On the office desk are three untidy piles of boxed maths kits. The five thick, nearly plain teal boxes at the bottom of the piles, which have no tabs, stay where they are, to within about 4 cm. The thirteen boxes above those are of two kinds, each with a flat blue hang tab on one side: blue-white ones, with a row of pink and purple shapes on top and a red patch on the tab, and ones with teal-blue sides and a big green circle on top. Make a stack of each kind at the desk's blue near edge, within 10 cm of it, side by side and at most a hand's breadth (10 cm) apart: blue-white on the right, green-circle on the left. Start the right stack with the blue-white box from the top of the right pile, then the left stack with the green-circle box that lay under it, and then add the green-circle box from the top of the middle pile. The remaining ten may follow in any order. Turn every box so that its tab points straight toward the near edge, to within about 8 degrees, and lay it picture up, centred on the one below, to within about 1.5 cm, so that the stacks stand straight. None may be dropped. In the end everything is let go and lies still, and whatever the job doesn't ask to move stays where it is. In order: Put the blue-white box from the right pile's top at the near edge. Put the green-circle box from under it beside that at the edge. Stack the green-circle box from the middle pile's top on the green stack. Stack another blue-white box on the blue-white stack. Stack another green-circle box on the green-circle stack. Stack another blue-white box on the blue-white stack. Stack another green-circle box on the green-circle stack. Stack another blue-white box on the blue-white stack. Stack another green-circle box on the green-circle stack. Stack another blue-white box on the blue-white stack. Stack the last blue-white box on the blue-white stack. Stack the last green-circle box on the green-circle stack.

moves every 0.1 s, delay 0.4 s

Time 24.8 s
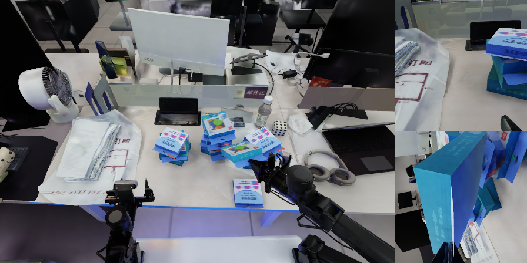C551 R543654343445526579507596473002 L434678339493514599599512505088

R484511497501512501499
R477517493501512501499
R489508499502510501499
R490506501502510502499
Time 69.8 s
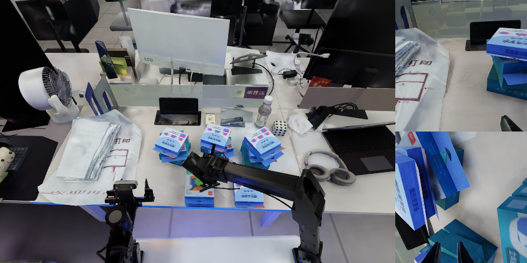C551 R510682360507568573475572436014 L434678339493514599599512505088

R500498510499500501500
R498498509
R499498508
R499498508
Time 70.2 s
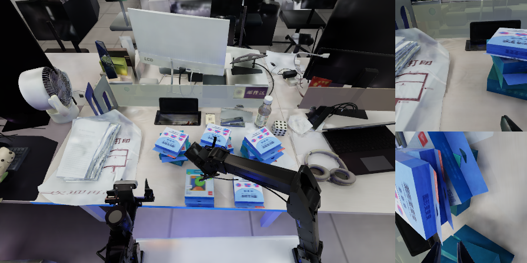C551 R511682367508569572474572435014 L434678339493514599599512505088

R499497508
R499498505
R498499502
R497498501
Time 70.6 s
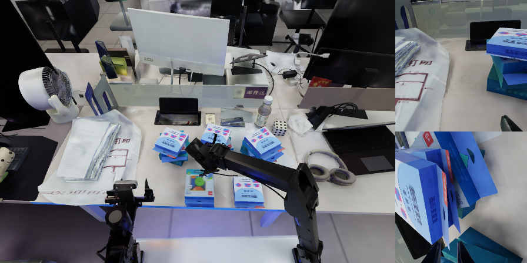C551 R511681370509569572473571435014 L434678339493514599599512505088

R497498501
R497498501
R497498501
R498499500
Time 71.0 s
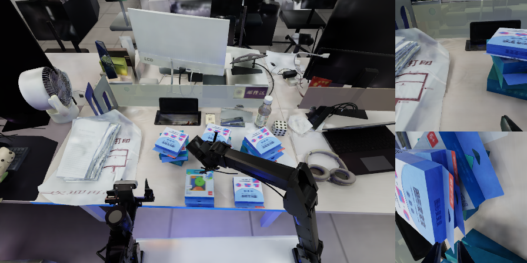C551 R512681371509569572473571435014 L434678339493514599599512505088

hold
hold
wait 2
R501506505
R502512510
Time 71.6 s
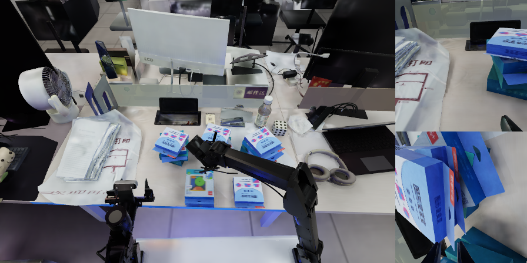C551 R511681372508569572473571435014 L434678339493514599599512505088

R503516513500500501500
R503517513
R502512515
R503510516
R503506516
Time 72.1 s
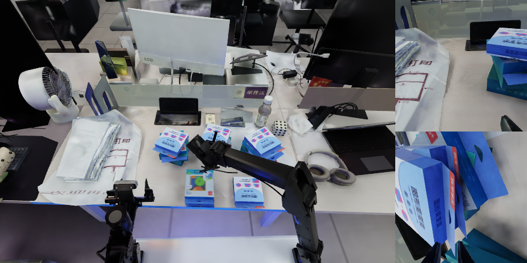C551 R511683374508569572473571435014 L434678339493514599599512505088

R502502515
R500499509501499500485
R500499505501499500485
R499498503
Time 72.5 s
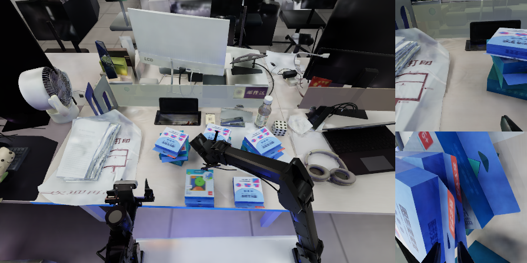C551 R513689379507570571473570434014 L434678339493514599599512505088

R499498502
R499487501
R499476500
R500468499507500497499
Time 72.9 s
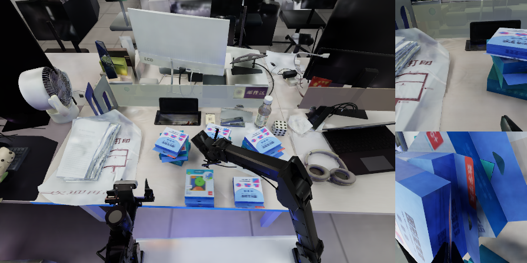C551 R514689382507569572473571434002 L434678339493514599599512505088

R502463499514500494499
R502464500519501492499
R502469501521501492499
R502472500522501492499
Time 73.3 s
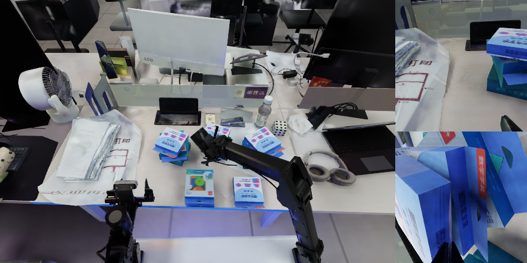C551 R513684383507569572473571435002 L434678339493514599599512505088

R501470498522500492499
R498467493522497493499
R497466489522495494499
R498475493515497497499
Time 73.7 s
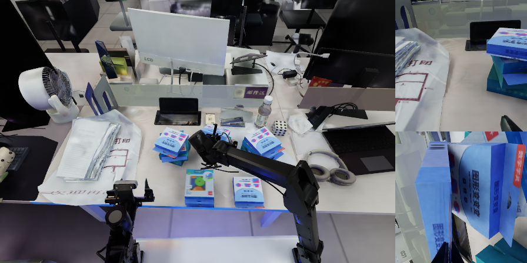C551 R513674382511551585481585451002 L434678339493514599599512505088

R500483499508501500499
R502491501503502500499
R503494500
R502494500
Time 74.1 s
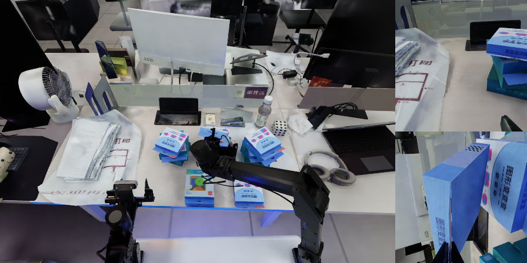C551 R512668379509531595491595470002 L434678339493514599599512505088

R502494501
R502495501
R501496500
R500497500
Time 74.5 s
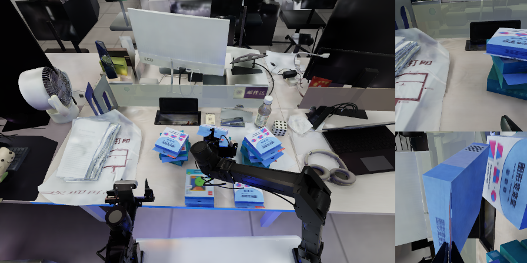C551 R512665378509525596492597475002 L434678339493514599599512505088

R500498500
hold
hold
hold
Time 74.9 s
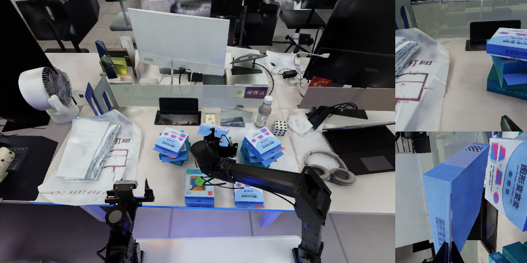C551 R512664378510524596492597476002 L434678339493514599599512505088

R507501488500498500499
R513502476
R515503468500496500499
R516505466499496501499
R516505469499496501499
R516506470499496500499
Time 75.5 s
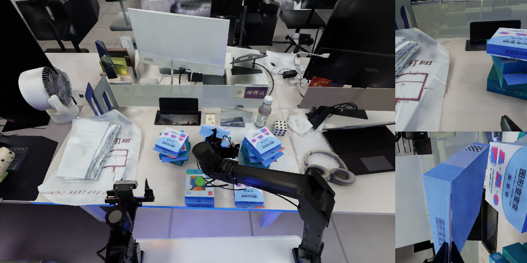C551 R514663377510524597491597477002 L434678339493514599599512505088

R516507468499496500499
R516507468499496500499
R517507468499495500499
R518509468499495499499
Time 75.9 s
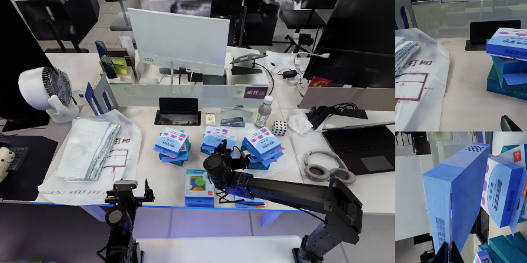C551 R520663365505524597492597476002 L434678339493514599599512505088

R517509469498495499499
R519510469498494499499
R521512469498494499499
R520513471498494498499
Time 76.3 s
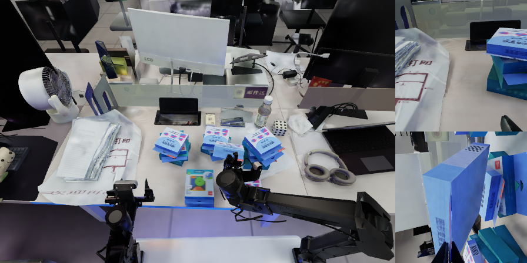C551 R528664351497524597493597476002 L434678339493514599599512505088

R523518476498495498499
R527523481498495498499
R526524484498495498499
R518529484496495498499
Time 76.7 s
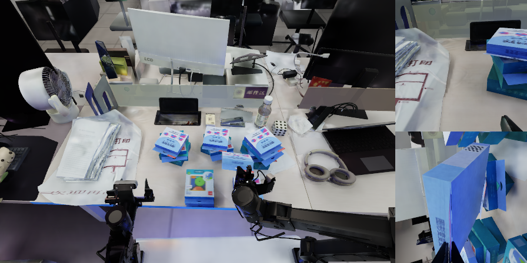C551 R536666340489525596494596474002 L434678339493514599599512505088

R513535484494495498499
R511537484493496498499
R505538484491497499499
R500538484490498499499
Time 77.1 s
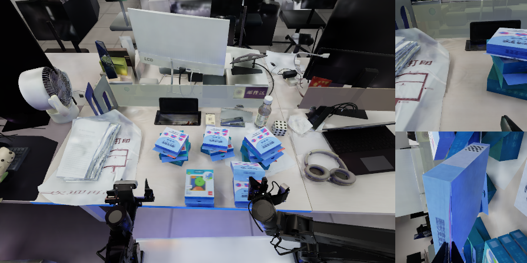C551 R547672333484525595494596474002 L434678339493514599599512505088

R499536484489499499499
R500533487490499499499
R501528491491500499499
R501524492493499499499
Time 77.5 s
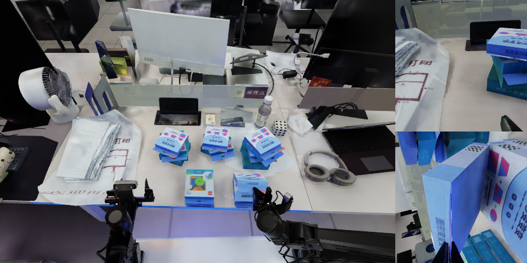C551 R550683328481532593496594467002 L434678339493514599599512505088

R501521493494499499499
R501517495495499499499
R500514496496500499499
R500514496497499499499
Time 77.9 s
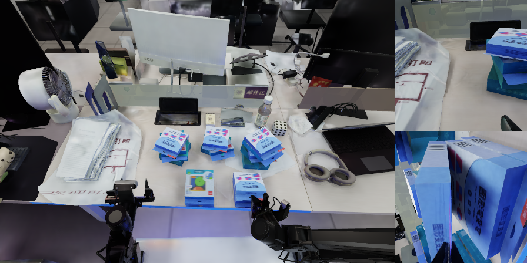C551 R550692324481541589496591458002 L434678339493514599599512505088

R501514496
R501514497
R501514497
R501512497
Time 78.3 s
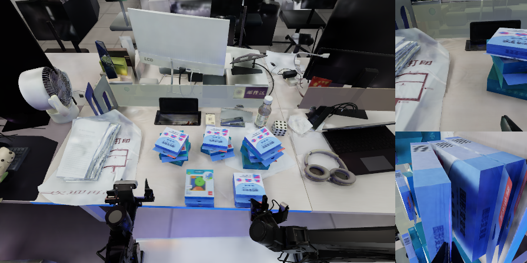C551 R550696323481544588496589455002 L434678339493514599599512505088

R501508497
R501507497
R501507498
R502506498
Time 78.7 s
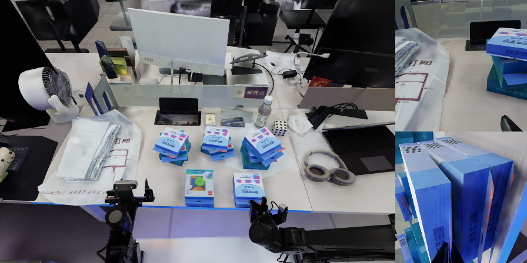C551 R550699323480544588496589454002 L434678339493514599599512505088

R502506498
R502505498
R502504499
R501503499
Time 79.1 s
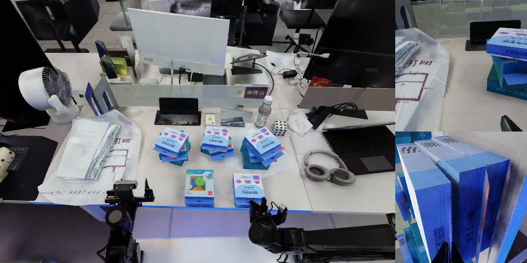C551 R550699322480544588495589454002 L434678339493514599599512505088

hold
hold
hold
hold
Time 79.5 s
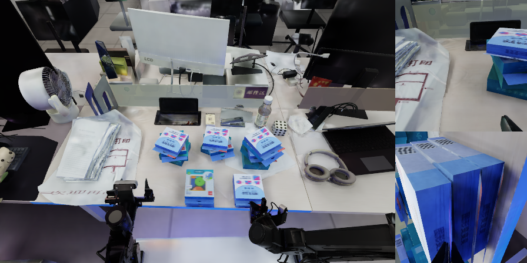C551 R550700322480545587497588453002 L434678339493514599599512505088

R500500500500500500514
R500500500500500500508
R501499499500500500505
R501499497
R502494488500501500505
R504488480500501500505
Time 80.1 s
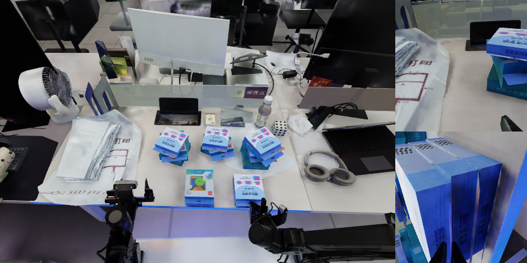C551 R550701322480546587497588453007 L434678339493514599599512505088

R503473491
R501463504502503499500
R492469519502503500500
R487482529502503498500
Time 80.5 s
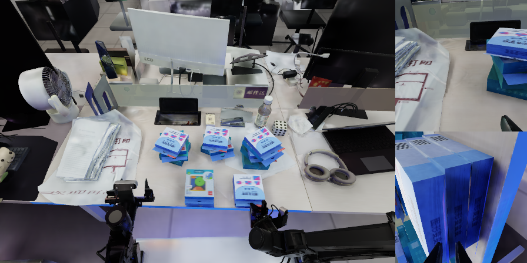C551 R550700318479547586498587452012 L434678339493514599599512505088

R480488531
R477488532501499501500
R477489533502499502500
R477490532502500502500
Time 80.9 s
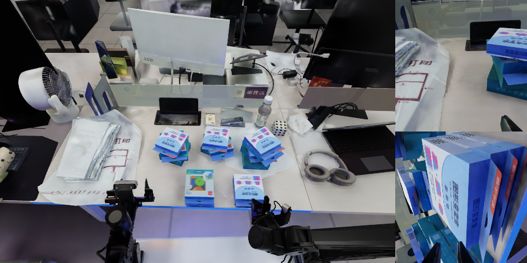C551 R549689321482546587495588453014 L434678339493514599599512505088

R477490533
R478490534501500502500
R479491533502501502500
R480493534
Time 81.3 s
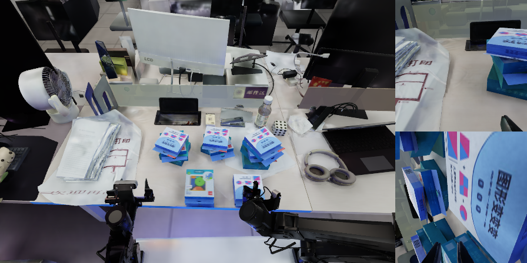C551 R542687333485546588495588453014 L434678339493514599599512505088

R481495535502500502500
R481495535502500502500
R482497534
R484499530501500502500
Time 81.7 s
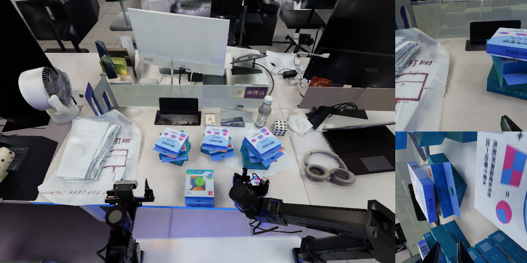C551 R534685345487545588493588454014 L434678339493514599599512505088

R487499526
R489498521
R491497517
R492497514
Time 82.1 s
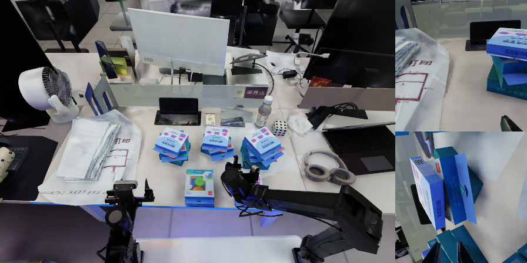C551 R528686358488545589492588454014 L434678339493514599599512505088

R493497512502500501500
R494497511
R495497510
R496496510
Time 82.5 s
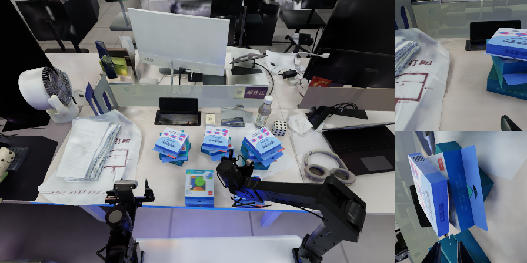C551 R525687365488545588491588454014 L434678339493514599599512505088

R495496510
R494496509
R495496506
R497495503
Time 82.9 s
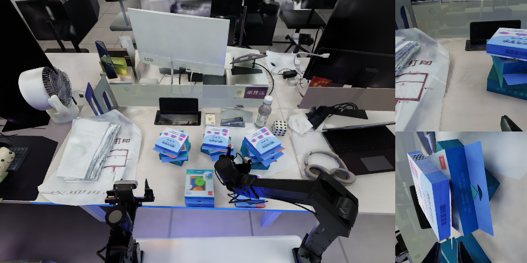C551 R524688367489545589491588454014 L434678339493514599599512505088

R498495503
R498495503
R498495502
R498497501
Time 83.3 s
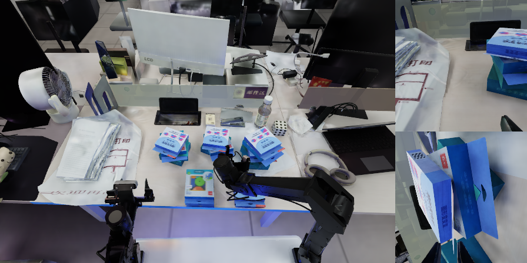C551 R523688370489545589491588454014 L434678339493514599599512505088

hold
hold
hold
hold
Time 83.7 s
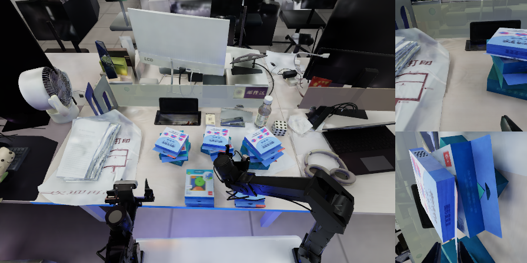C551 R522688370488544589491589455014 L434678339493514599599512505088

R499504506
R499510513
R500514517
R499514517
R499510518
R499508520
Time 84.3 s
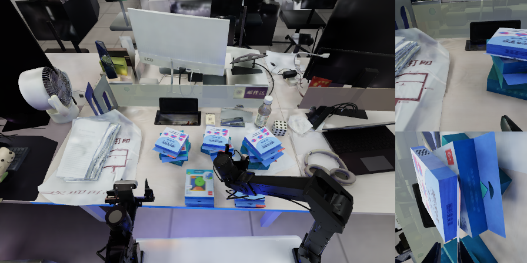C551 R522688372488543589490589455014 L434678339493514599599512505088

R500505518
R500504515
R500502508500500499486
R501501503500501499486
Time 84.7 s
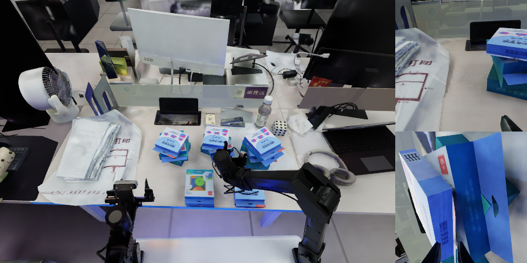C551 R521692378488544589490589455014 L434678339493514599599512505088

R501500501
R502501501
R502491499
R501480496500501500500
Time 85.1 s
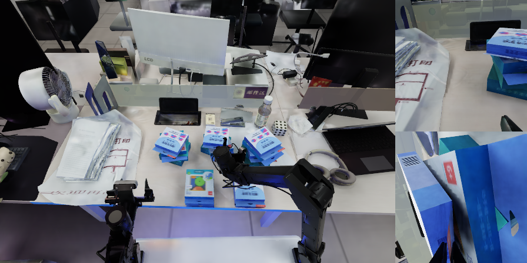C551 R521693383488544589490589455004 L434678339493514599599512505088

R502462497507501499499
R502451498513501498499
R501448493517497497499
R501449486518494497499
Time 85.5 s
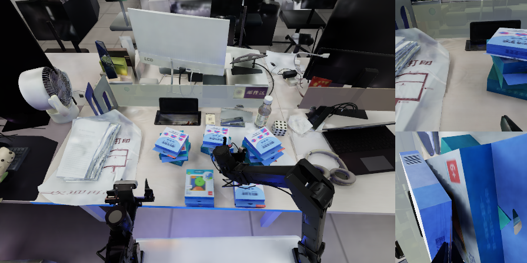C551 R521692383488544589491589455002 L434678339493514599599512505088

R501469490512496498499
R501486497505499499499
R502499500
R502500500
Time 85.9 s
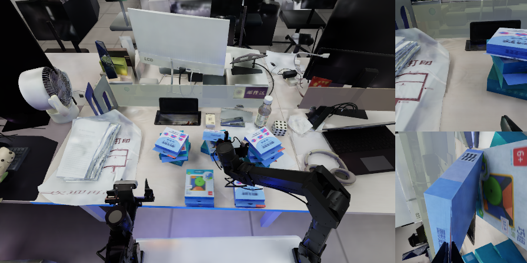C551 R521677382486532594492594466002 L434678339493514599599512505088

hold
hold
hold
hold
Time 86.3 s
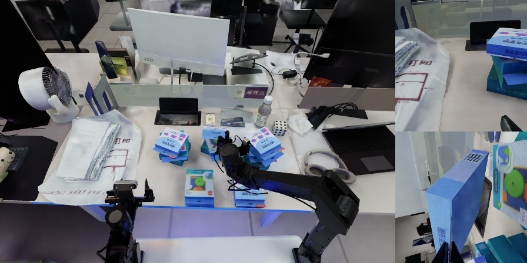C551 R520669380482524596495597475002 L434678339493514599599512505088

hold
hold
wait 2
R506499486
R511498472
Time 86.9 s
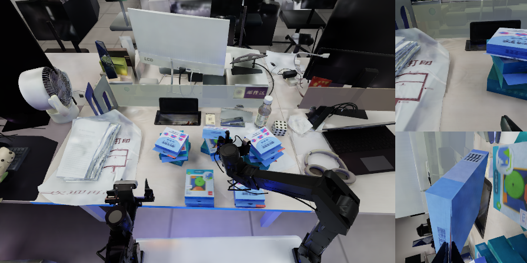C551 R521669380483524596495597475002 L434678339493514599599512505088

R514497465500499500499
R514499465
R514500465498499500499
R514501465
R515502465498499500499
R516502465498499500499
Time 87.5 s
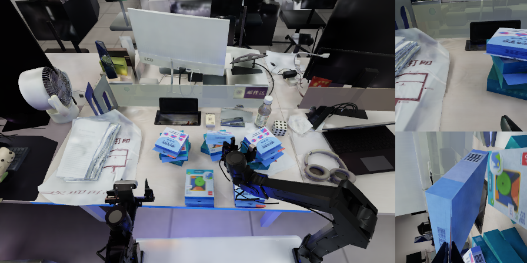C551 R526667370482523596496597476002 L434678339493514599599512505088

R510503479
R511504479498499500499
R515506472
R519505467498499499499
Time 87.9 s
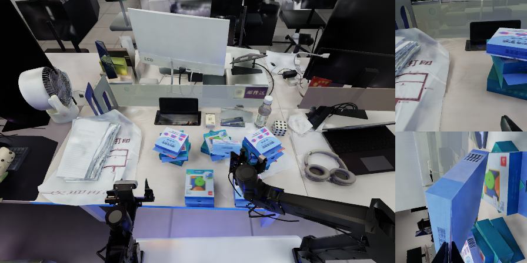C551 R531665356480524595496597475002 L434678339493514599599512505088

R513506480
R516510483498500499499
R522513479498499499499
R528514476
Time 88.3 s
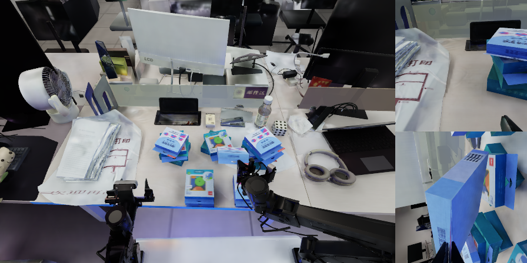C551 R537664346478524594495597474002 L434678339493514599599512505088

R518511485
R515517486497500498499
R517524482496499499499
R521529479495500498499
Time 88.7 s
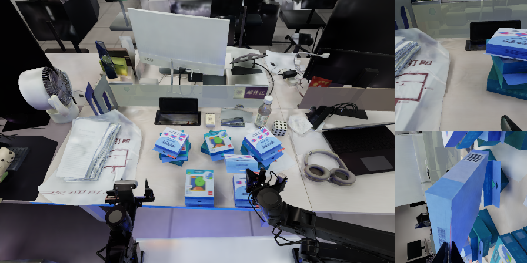C551 R543665339476525594495596474002 L434678339493514599599512505088

R513533480494501498499
R505537482493501499499
R502536485493501499499
R502523492496502500499
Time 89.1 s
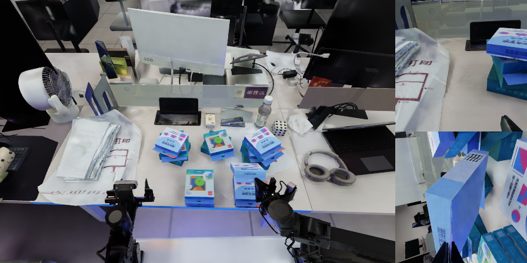C551 R551671331475527593496596471002 L434678339493514599599512505088

R502519494496502500499
R502519494496502499499
R503521494496501498499
R503519495497501499499
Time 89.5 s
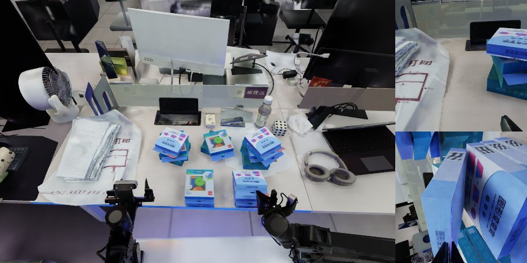C551 R553681325474533591497594465002 L434678339493514599599512505088

R503514497
R502511498
R502510499
R502511499499501499499
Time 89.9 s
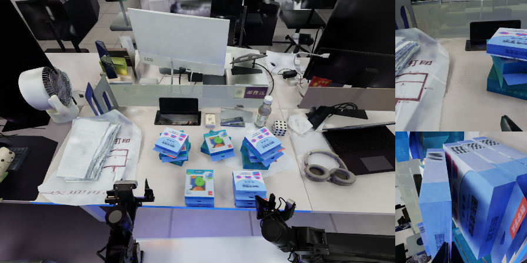C551 R553687323475537589496592461002 L434678339493514599599512505088

R502511499
R502511499
R502509499
R502506499
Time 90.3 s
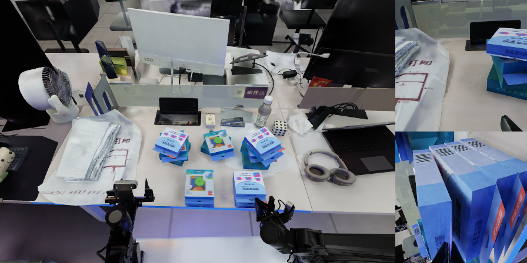C551 R553691322475538589496591459002 L434678339493514599599512505088

R502504500
R502504500
R502504500
R503504500
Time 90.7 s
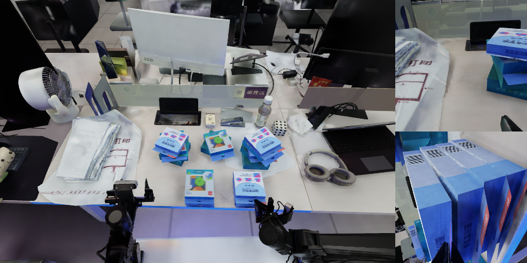C551 R553694322475539589496591459002 L434678339493514599599512505088

R502502500
hold
hold
hold
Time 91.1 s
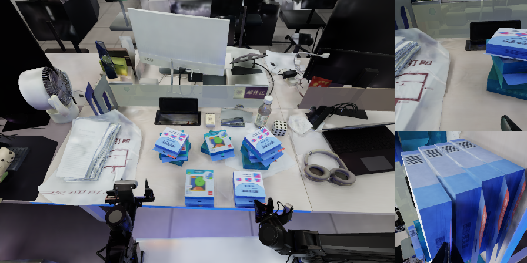C551 R553694322475539589496591459002 L434678339493514599599512505088

hold
hold
hold
hold
